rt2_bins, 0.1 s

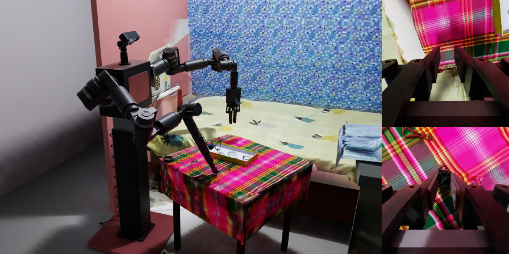R 505 -150 40, 37 23 -90, 53 -85 0, 20. L 482 358 132, 1 0 -100, -57 -82 0, 24. Camera 930 -1681 847, -32 88 -34, 94 34 0

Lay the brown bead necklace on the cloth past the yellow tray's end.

0 130 130 137 128 128 128 210 128 128 128 128 128 128 181
